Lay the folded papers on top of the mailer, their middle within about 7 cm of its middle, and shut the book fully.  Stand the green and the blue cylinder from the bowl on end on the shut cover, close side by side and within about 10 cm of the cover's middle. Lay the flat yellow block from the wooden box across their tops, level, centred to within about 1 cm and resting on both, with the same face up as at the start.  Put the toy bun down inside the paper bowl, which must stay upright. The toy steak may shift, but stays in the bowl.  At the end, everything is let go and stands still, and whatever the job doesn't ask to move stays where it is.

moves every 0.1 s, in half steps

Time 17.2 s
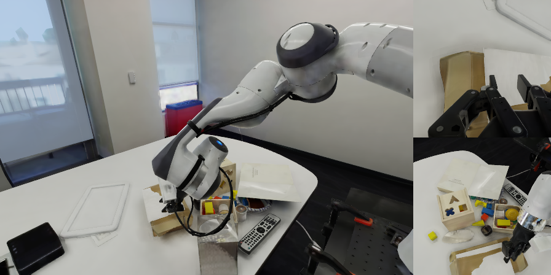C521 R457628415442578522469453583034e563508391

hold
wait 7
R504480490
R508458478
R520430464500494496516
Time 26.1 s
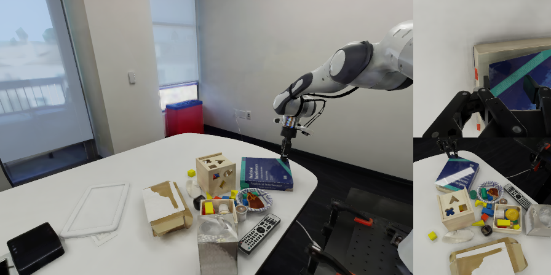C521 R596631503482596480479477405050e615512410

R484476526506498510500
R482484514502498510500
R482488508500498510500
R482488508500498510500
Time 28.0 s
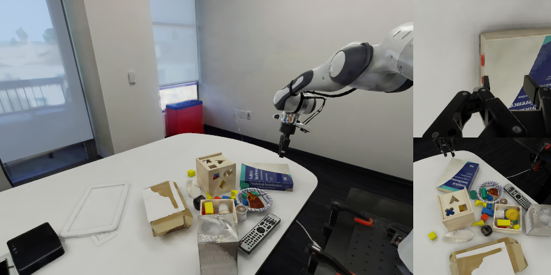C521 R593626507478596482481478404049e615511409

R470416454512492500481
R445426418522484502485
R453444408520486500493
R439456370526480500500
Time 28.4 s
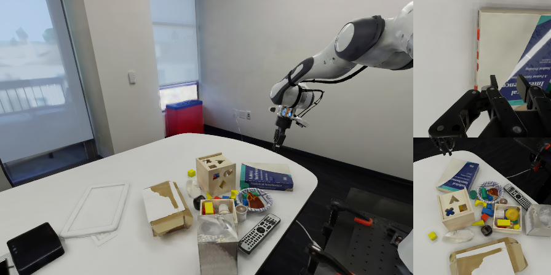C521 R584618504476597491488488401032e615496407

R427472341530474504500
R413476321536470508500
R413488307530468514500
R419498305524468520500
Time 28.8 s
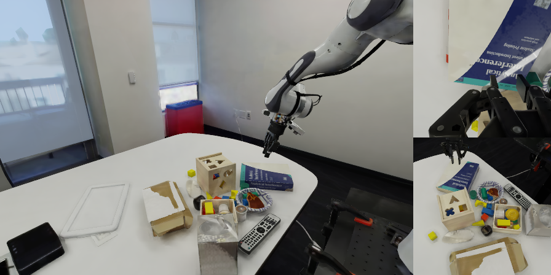C521 R567617486469595503502504400032e617481402

R429508321518470526500
R435518340516472532500
R437526358512472534500
R433536374510474536500
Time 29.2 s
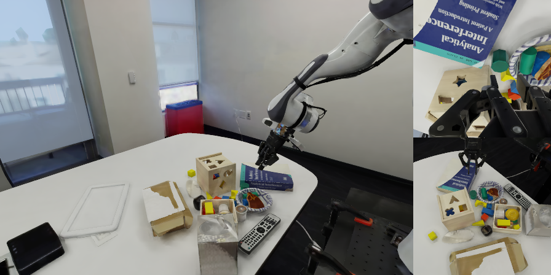C521 R554620464453588503516511402032e628480400

R439548398508480532500
R445558418508484526500
R458568442506490518500
R468572460506492510500
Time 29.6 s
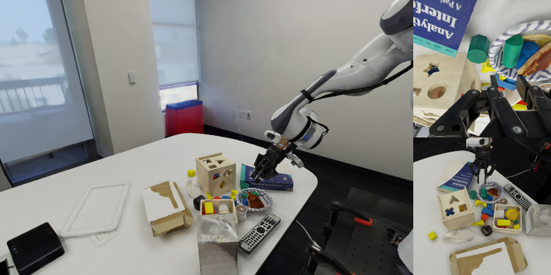C521 R547629453442581499521514403032e637492402

R478564476506496504500
R484556488506496502500
R494538494506498498500
R500524496506496496500
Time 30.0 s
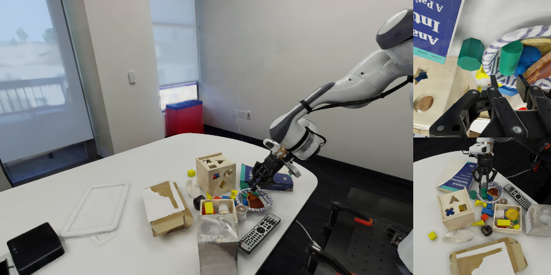C521 R544636451439579499521515403032e639500404

R502514494506496496500
R504510494506496494500
R504508492506496494500
R504508490506496494500
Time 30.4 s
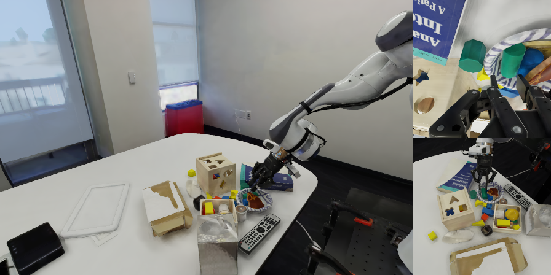C521 R545636452439579500521516404032e639501404

R504508488504498494500
R502506488
R502502490
R502498494
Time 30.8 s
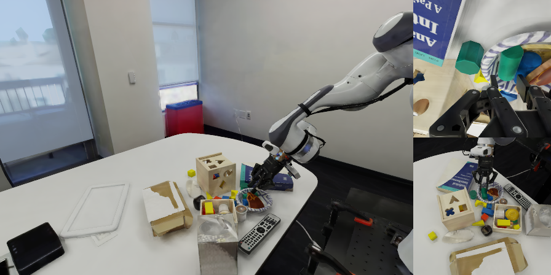C521 R544638451440580501523518404032e638501405

R504496498
R506494500
R504494500
R504494500
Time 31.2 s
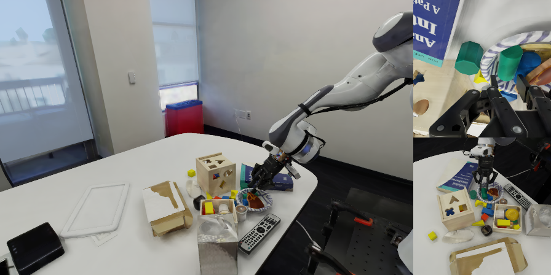C521 R544638450441580501522517404032e637501405

R504494498
R504496498
R502498498
hold
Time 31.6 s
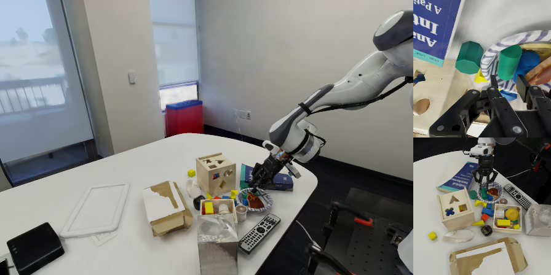C521 R545637450441581501522517404032e637500405

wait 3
R500508500
R498516500500498502500
R498522500
R494528500
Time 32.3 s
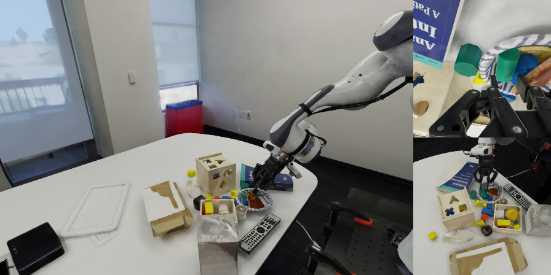C521 R546638450442581501523517404032e637500405

R490532502
R488536504500496502500
R488532508
R486526510
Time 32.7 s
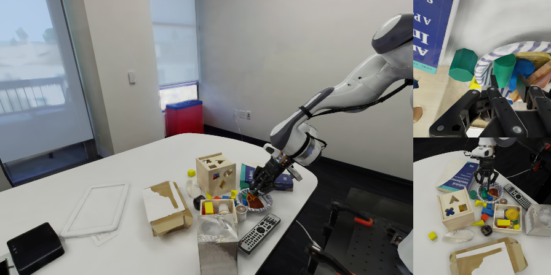C521 R546640449442581500523516404032e637502405

R488520506
R490520498
R492526498
R492530498
R490538500
R490544500
R490544500
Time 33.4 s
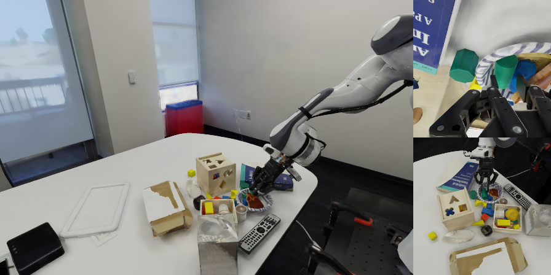C521 R546641450442581500524517404032e637503405

R492542498
R492542496
R492540496
R492540494
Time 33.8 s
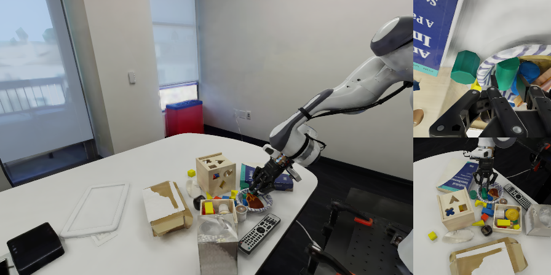C521 R546642450442581500523517404032e637504405

R492538494
R488526500
R488510506
R492498510
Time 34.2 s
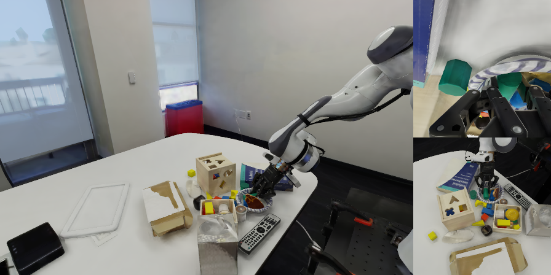C521 R545647448441581499524516404032e637508406

R496492512
R498488510
R500490506
R500490502
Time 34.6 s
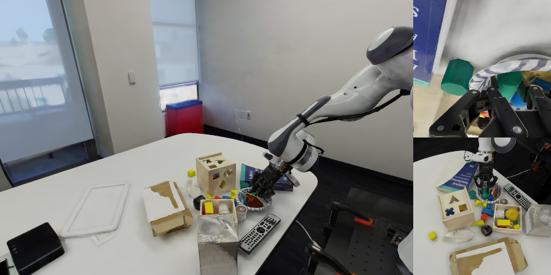C521 R545647449441581500524517405032e636509406

R500492498
R500492498
R502494496
R504494496
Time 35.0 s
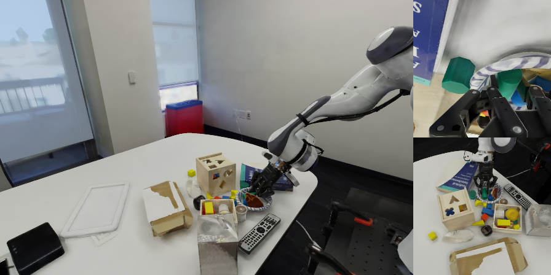C521 R544647450441581500524518405032e636509406

R504496496
R504496496
R504496496
R504496496
R504496496
R502498496
R500498496
R498500496
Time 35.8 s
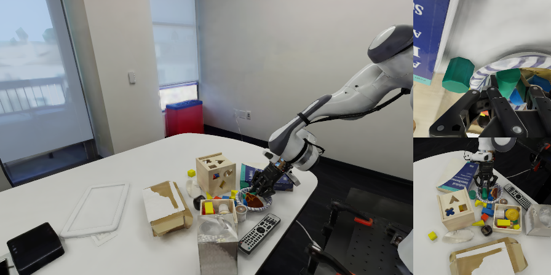C521 R545646449441581500524517405032e637508406

hold
hold
hold
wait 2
R498502500500502500468
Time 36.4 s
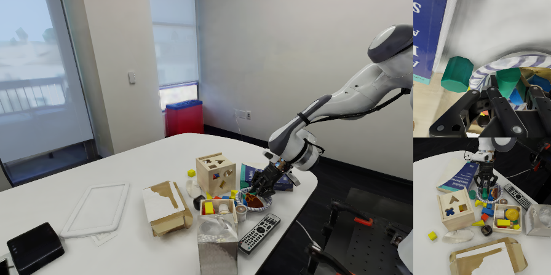C521 R545646449441581499525517405031e637508406

R498502500500502500468
R498502502500502500470
R498502502500500500470
R498502502500500500470
hold
R500482500
R502464498
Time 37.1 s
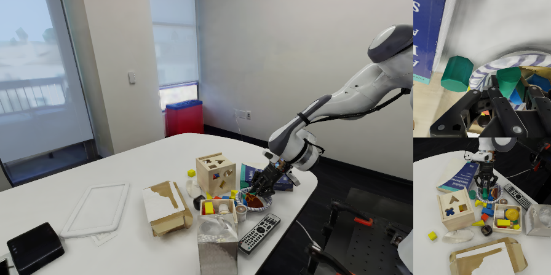C521 R545646449441581500524517404030e637507406

R506442498502500498490
R512426498502500496490
R520414504502502488490
R526406506504502482490
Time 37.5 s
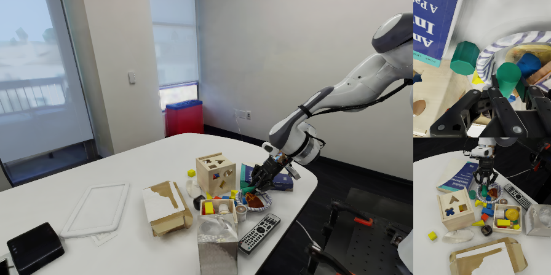C521 R545637450442581501523518404030e637500405

R526416506504502482490
R522428504502502482490
R518452500502500486490
R514474496500500490490
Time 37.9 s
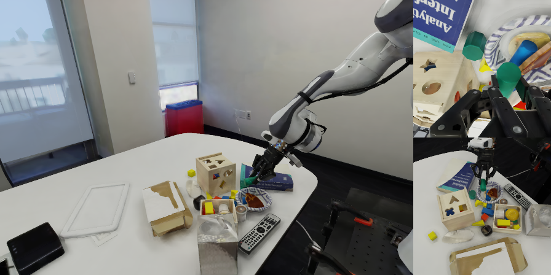C521 R546627452446584503523519405030e633488402

R514490496500500492490
R514500496
R512502498
R512502500
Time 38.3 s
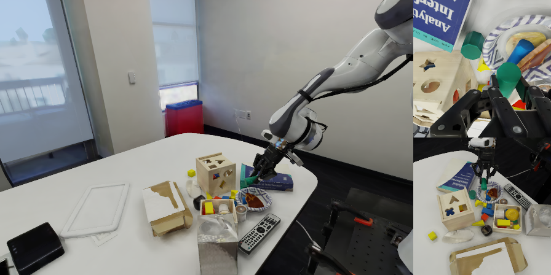C521 R547626451448585503524518404030e633486402

R508500502
R504498502
hold
hold
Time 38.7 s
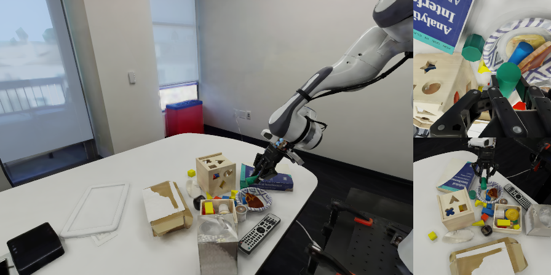C521 R548626451449586504524518405030e631485402

hold
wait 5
R508496508502496492490
R518492516504492482490
R534482530510484462490
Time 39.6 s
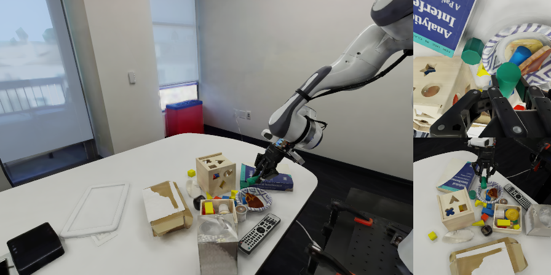C521 R550627451453588504526518405030e626482401

R544470542514476446490
R550456554517470432490
R552444560521468426490
R554444562523468424490
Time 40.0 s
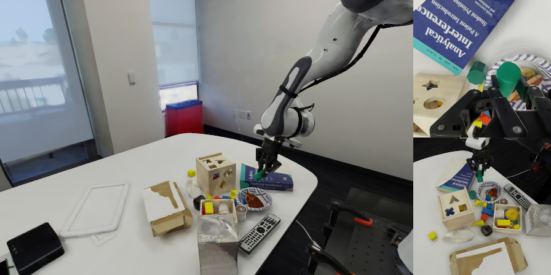C521 R558622459483598508544515411030e602470394

R560454560523468424490
R566474562525468426490
R570490563529466426490
R571506571533466428490
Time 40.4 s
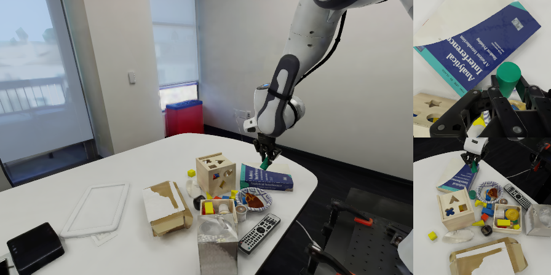C521 R566613467516596523561509421029e578466382

R569520577537464430490
R561534586542464434490
R551544594546462438490
R543548592544462446490
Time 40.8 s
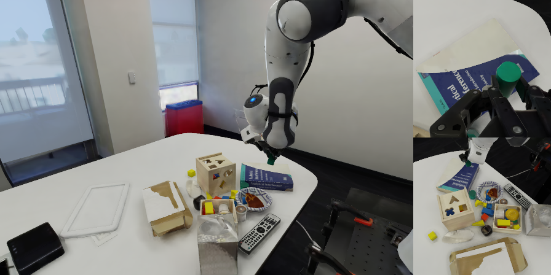C521 R573612477538581545573504431029e557478372

R537550588542462450490
R533558578536466456490
R531564570530470462490
R524578554520476470490
